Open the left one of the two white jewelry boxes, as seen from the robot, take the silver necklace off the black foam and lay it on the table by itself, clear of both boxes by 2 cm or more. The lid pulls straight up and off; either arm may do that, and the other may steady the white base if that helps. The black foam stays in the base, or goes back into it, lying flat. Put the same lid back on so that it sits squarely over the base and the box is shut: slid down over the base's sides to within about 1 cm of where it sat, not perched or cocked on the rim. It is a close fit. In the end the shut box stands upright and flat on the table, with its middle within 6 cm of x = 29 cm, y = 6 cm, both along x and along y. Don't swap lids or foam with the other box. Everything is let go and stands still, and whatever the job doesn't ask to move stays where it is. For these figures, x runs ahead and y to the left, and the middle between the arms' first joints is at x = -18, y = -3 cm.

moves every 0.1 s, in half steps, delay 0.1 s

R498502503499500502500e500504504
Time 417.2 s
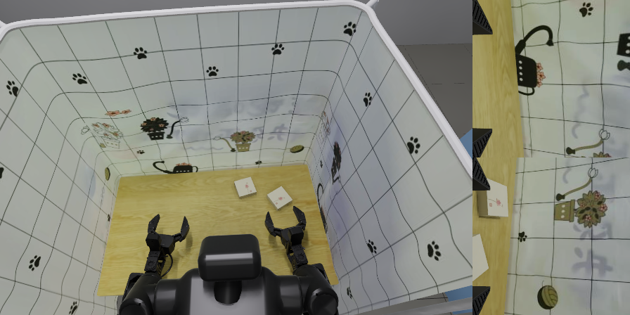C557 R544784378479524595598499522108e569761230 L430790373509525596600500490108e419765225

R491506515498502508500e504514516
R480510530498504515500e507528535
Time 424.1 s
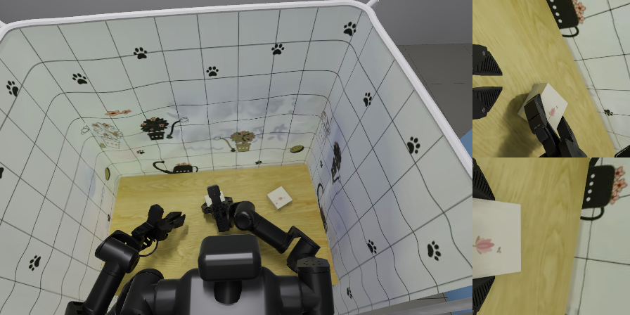C557 R473815396480577561595500531089e559773321 L439798371542569560582500443015e380761258

R499488502e513486517 L507502504490516508500
R502486508 L506506501490514508500
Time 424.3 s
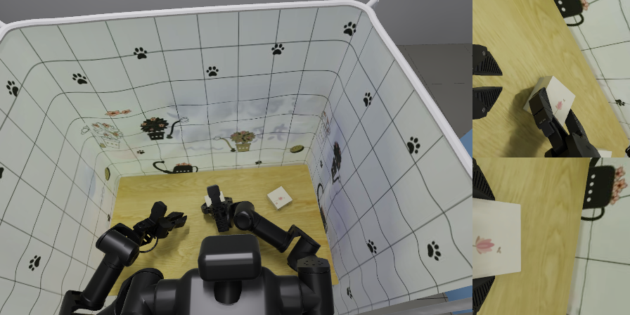C557 R473814396480577561595500531089e559772322 L440798371543573553578500437015e376759265

R501484503 L511510497487518511500
R501484503 L509506501489516510500
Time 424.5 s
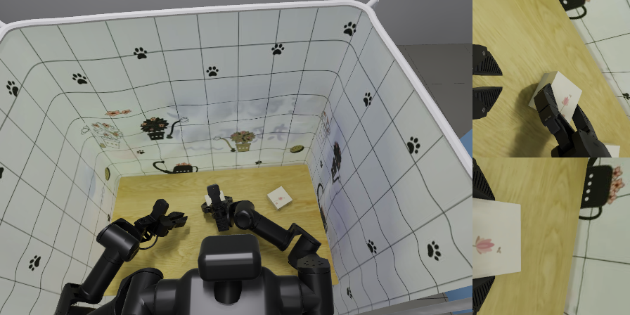C557 R473813396481577561595500531089e560771323 L441799370543576548574500433015e374758270

R500490504 L505504503492512509500
R500494504e511490513 L507506500492512509500
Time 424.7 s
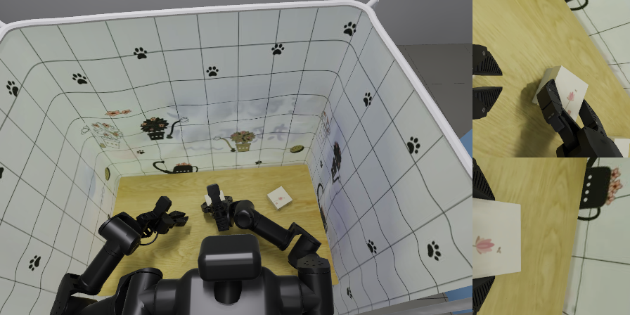C557 R473812396481577561595500531089e560771324 L442800370543580543570500429015e372755276

R501496503e510490511 L504502500497506505500e484474527
R504498505 Le489482507
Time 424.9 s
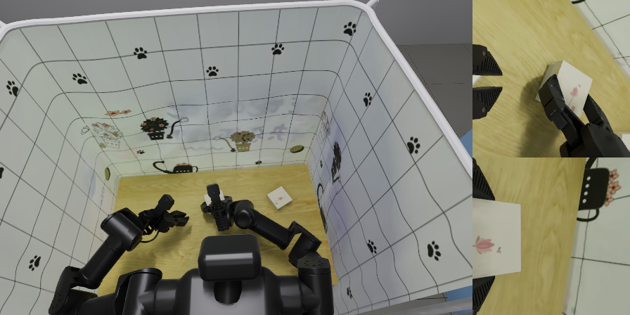C557 R473812396480577561595500531089e560770324 L442800370542582539568500427015e371753280

R502498504
R502498504
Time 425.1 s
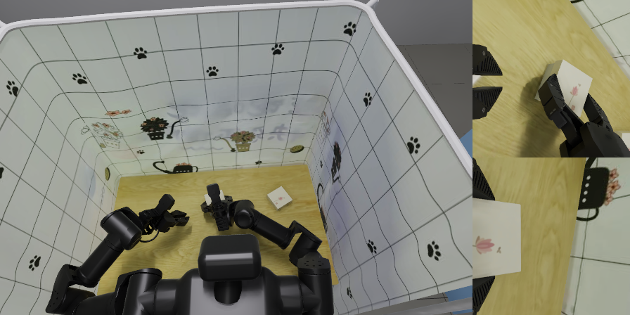C557 R473812396480577561595500531089e560770325 L442800370542582539568500426015e370752281

hold
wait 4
R504490489 L500500500495500504500
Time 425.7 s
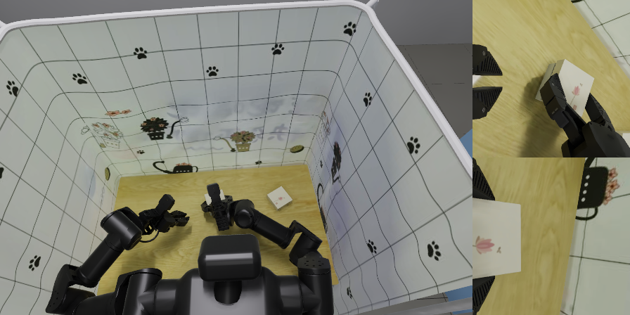C557 R473811397480577561595500531089e561770325 L442800370542582539568500426015e370752281

R506478478 L500500500489498510500
R511482455 L511496509489498514500
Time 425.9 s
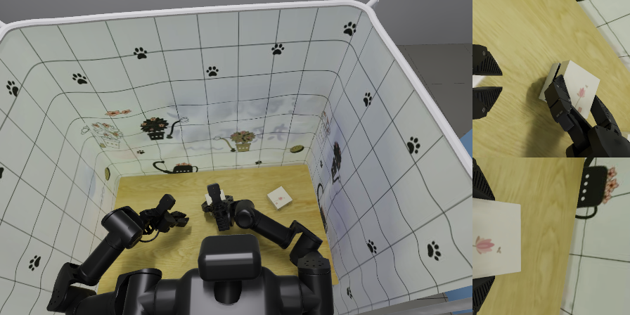C557 R474810396481577561595499530089e561770325 L442801369539584536568500427015e371753284

R518490436 L520496517489498514500e516488598
R520498428 L524496519487500513500e496446600
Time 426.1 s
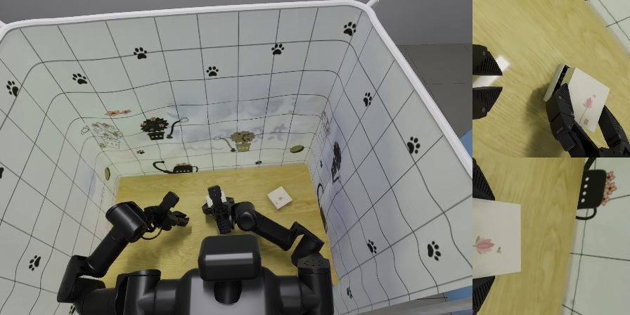C557 R476808391481576562595499530089e563771323 L443802369535588532569500427015e374754292

R518500427e536512468 L516502528487496518500e503438607
R520502428e535510465 L524502533487496518500
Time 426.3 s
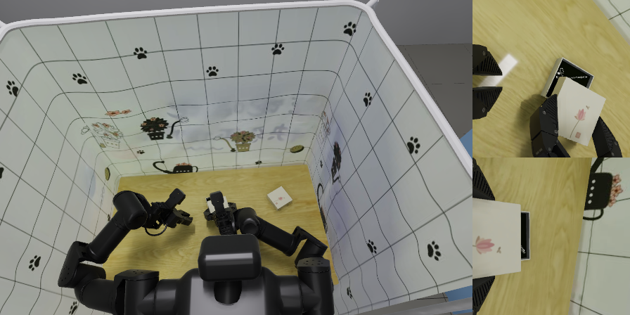C557 R478807384481576562595499530089e566772319 L446802371530591528569500428015e374750302

R519504425 L534506530485498517500
R510504452 L520504521492498509500
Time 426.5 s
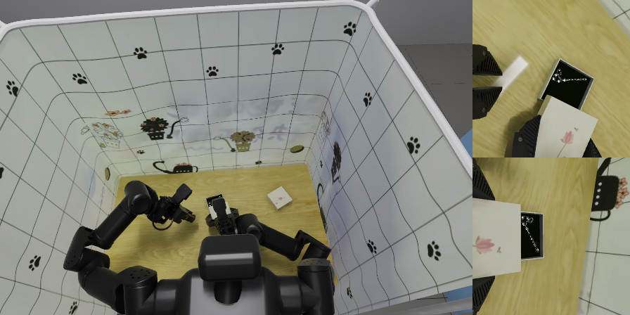C557 R480807377481576562595500530089e570773316 L449803373524594524570500429015e377746312

R513504452 L520504521491498511500
R520500444 L529506522485498514500e537450574
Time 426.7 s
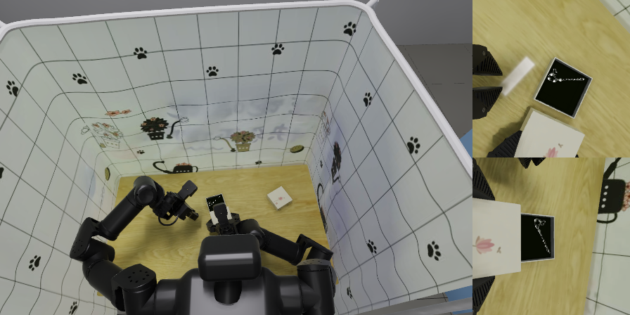C557 R482808372481577561595500530089e572774313 L451803375520596521571500429015e381744319

R517504433 L534506525485498514500e541442576
R509504459 L511502521494498510500
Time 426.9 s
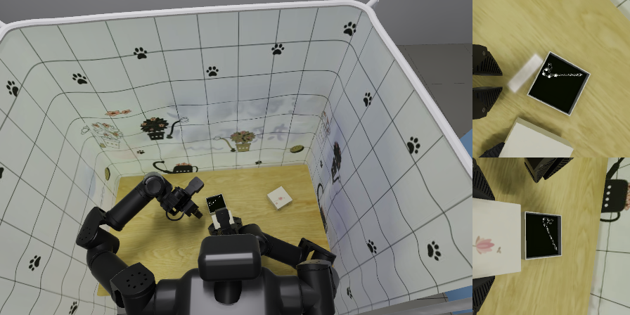C557 R484807367481576562595500530089e574775310 L455804377516598515571499430015e385740326

R504502477 L517504518494498510500
R503500488e499508478 L525506517488498512500e540456550
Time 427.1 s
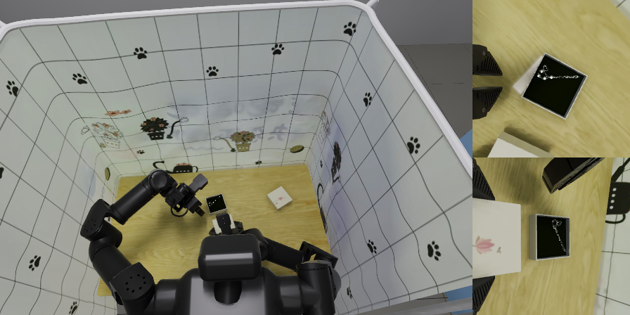C557 R485808363481577561595500531089e575776307 L457804379512598512572500430015e388736331

R503500488e497510477 L526504518489498510500e543450549
R502500489 L512500519494498510500
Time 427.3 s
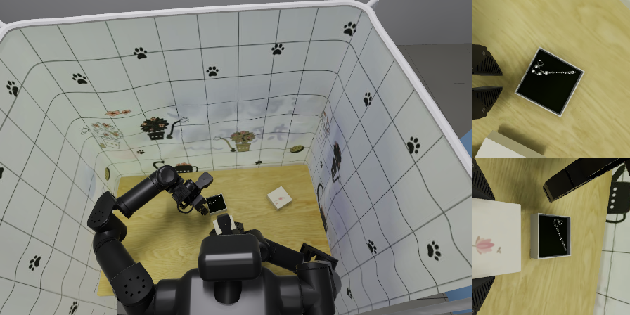C557 R485808362481577561595499531089e575776306 L460805380509599508572499431015e393732336

R500498493 L512502512495498509500
L511502509494498506500
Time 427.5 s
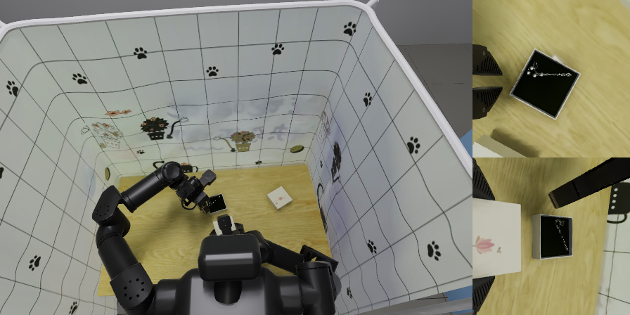C557 R485808361481577561595500531089e575777305 L462806382505600506573500431015e396729340

L511502509495498504500e525468520
L511500509495500504500e525462520
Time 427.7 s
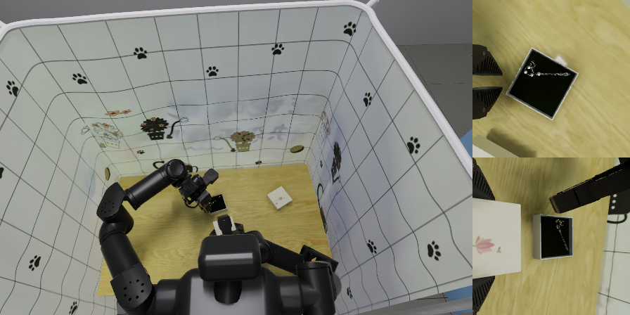C557 R485808361481577561595500531089e575777304 L463806382504600503573499432015e399727342

Re494508483 L506498513496500507500
Re492508481 L508500510497498505500
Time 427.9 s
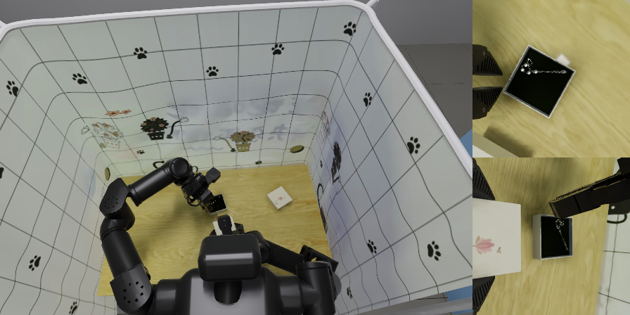C557 R485808361481577561595499531089e575777304 L464806383502600501573500432015e402724344

L505500503
Le505488503
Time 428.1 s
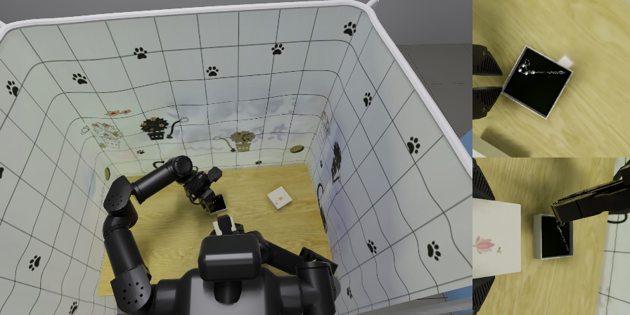C557 R485808361481577561595500531089e574777303 L465806384500600500574500432015e404723345

Le502488504
L501496503
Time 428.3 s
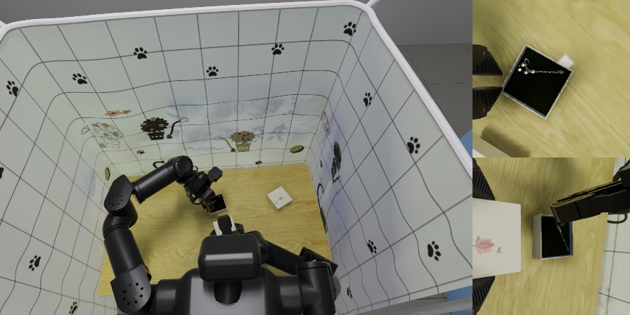C557 R485808361481577561595500531089e574777303 L465806384500600500574500433015e404722345

hold
hold
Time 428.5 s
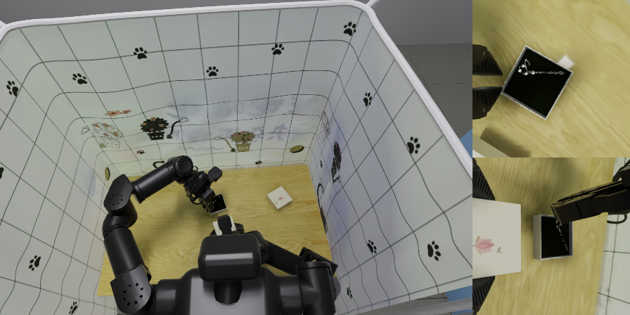C557 R485808361481577561595500531089e574778302 L465806384500600500574500433015e404721345

hold
hold
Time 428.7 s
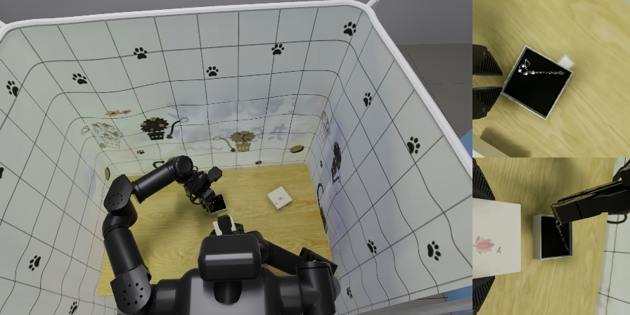C557 R485808361481577561595500531089e574778302 L465806384500600500574500433015e404721345

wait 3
L506506513
L515512525
L527520540500502500500
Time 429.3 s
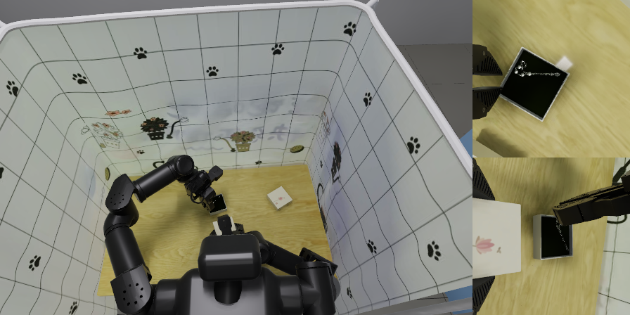C557 R485808361481577561595500531089e574778302 L466807386500600501574500432015e406722346

L532524552e570490523
L524516531e546476516
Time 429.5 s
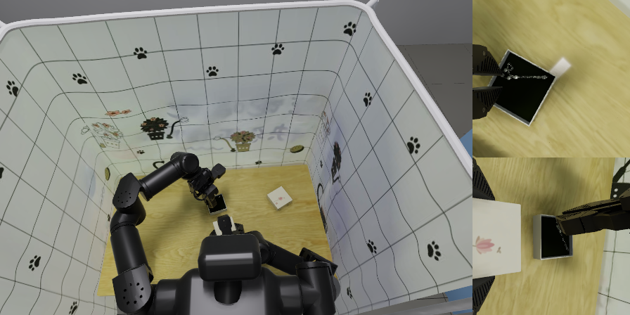C557 R485808361481577561595500531089e574778302 L469809391500600501573500431015e412722348

L506510529
L506516529
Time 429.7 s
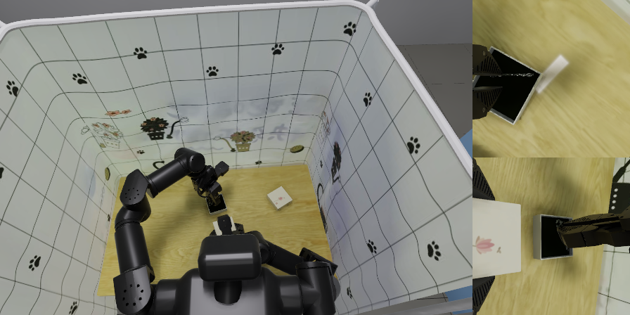C557 R485808361481577561595500531089e574778302 L471811394501600501573500432015e417720350

L510520515
L501524503e514492504
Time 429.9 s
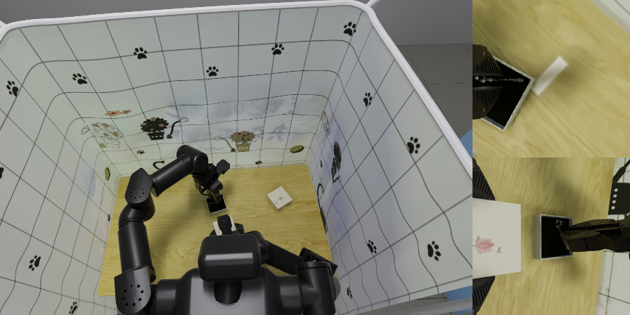C557 R485808361481577561595500531089e574778302 L473812397501600501573500431015e420720350

L497524498e508488502
L493518500
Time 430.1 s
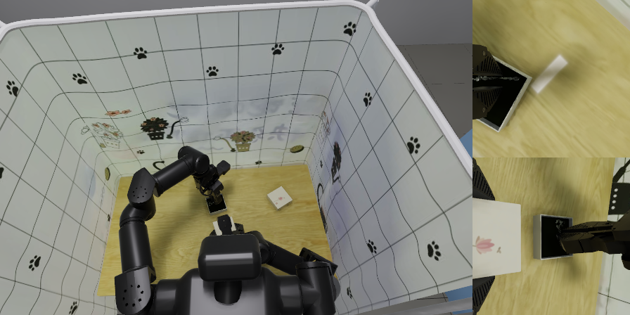C557 R485808361481577561595500531089e574778302 L473815397501600501573500432015e420719351

L497510498
L498504499
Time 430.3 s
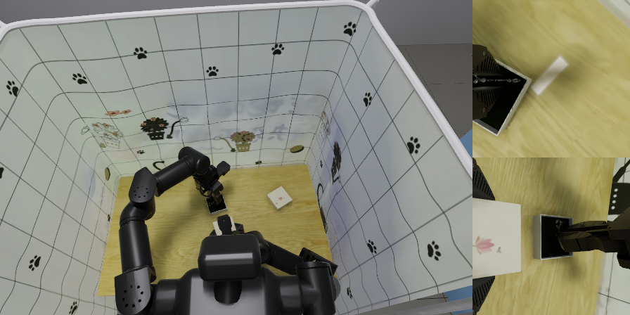C557 R485808361481577561595500531089e574778302 L473816397500600501573500432015e421719351

L498502499499502502485
L498502499499502502485
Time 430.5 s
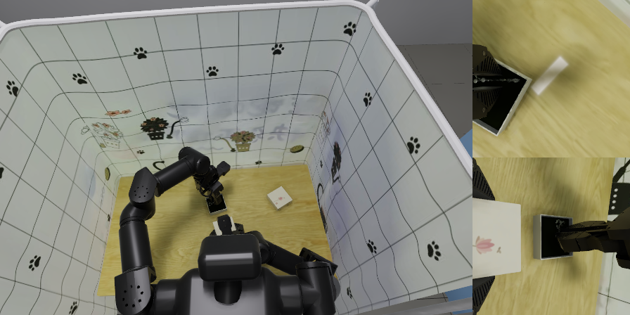C557 R485808361481577561595500531089e574778302 L473816397500600501573500432012e421719351

L498502499500500500492
L496502500
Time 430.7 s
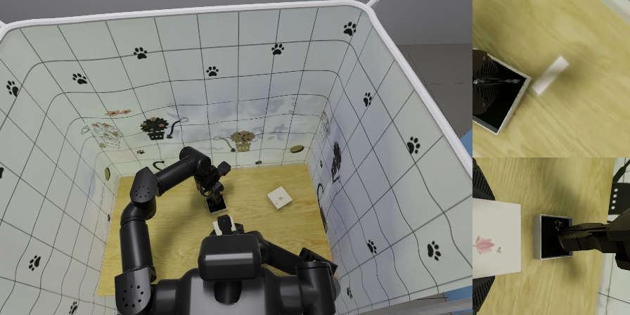C557 R485808361481577561595500531089e574778302 L473816397500600501573500431005e421719351

hold
hold
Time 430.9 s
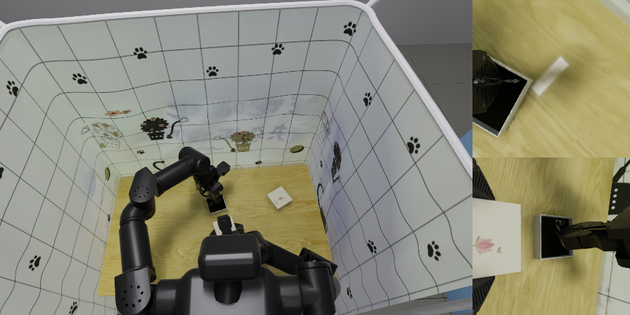C557 R485808361481577561595500531089e574778302 L472816397500600501573501431005e421719351

L501484498
L501466498
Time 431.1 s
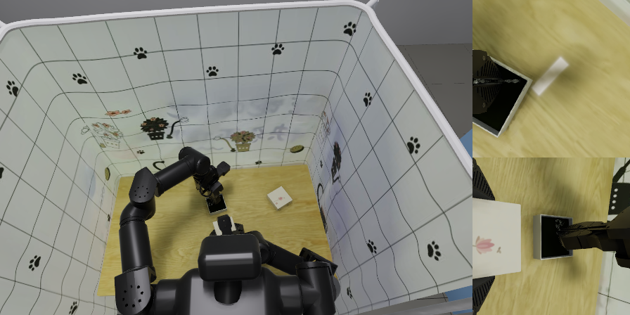C557 R485808361481577561595500531089e574778302 L472816397500600500573500431005e421719351

L500454504
L499452506e499456502
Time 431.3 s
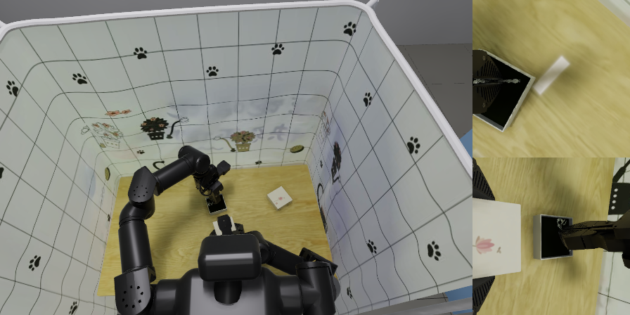C557 R485808361481577561595500531089e574778302 L472812396500600500573500431005e421717351

L500472504e502466501
L493490508
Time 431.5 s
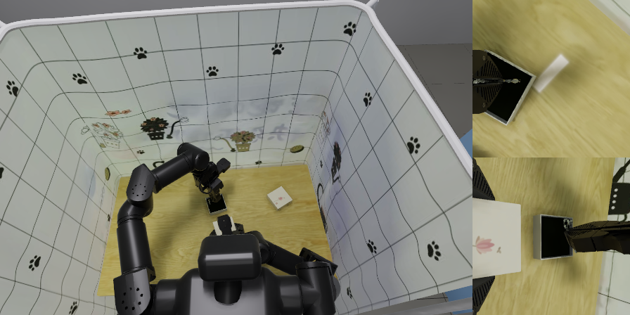C557 R485808361481577561595500531089e574778302 L473808397501600500573499431005e420713351

hold
hold
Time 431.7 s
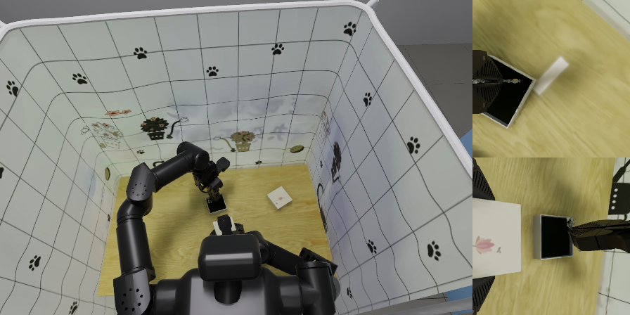C557 R485808361481577561595500531089e574778302 L472808397500600500573500431005e420712351

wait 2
L482500499
L464500497
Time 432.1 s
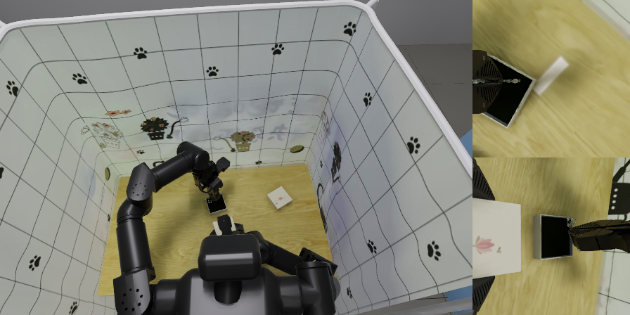C557 R485808361481577561595500531089e574778302 L472808397500600500573500431005e420712351

L442500500
L434498498
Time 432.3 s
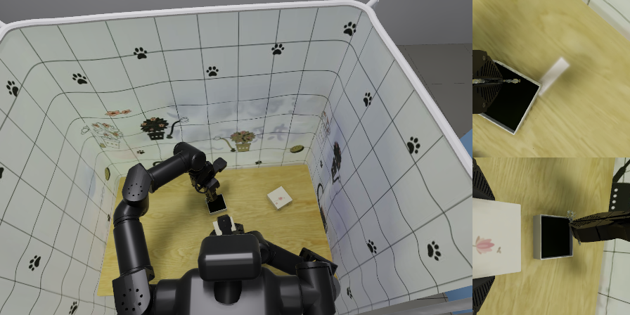C557 R485808361481577561595500531089e574778302 L467808397500600500573500431005e416712350

L445498498e463478487
L447496499e466476487
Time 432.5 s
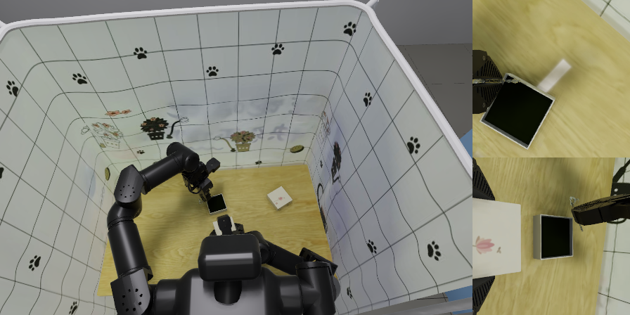C557 R485808361481577561595500531089e574778302 L461808396500600500573500431005e411711348

L431498498
L440500499
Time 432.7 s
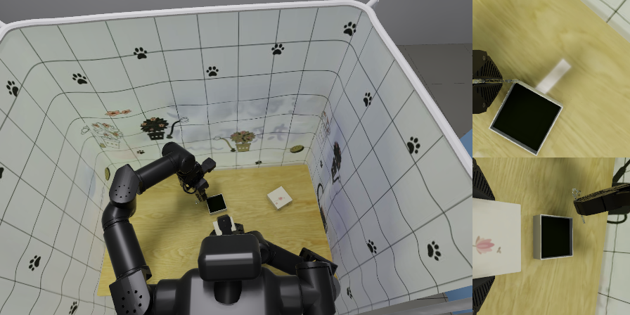C557 R485808361481577561595500531089e574778302 L455807396500600501572500431005e407709347

L448510494
L444516497
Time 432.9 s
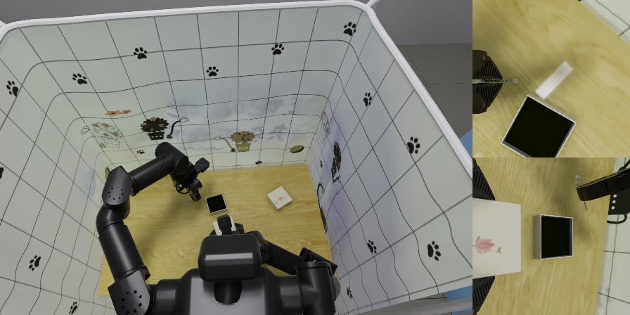C557 R485808361481577561595500531089e574778302 L449808396500600501573500431005e403708345

L441520497e472494485
L463524496e485496491
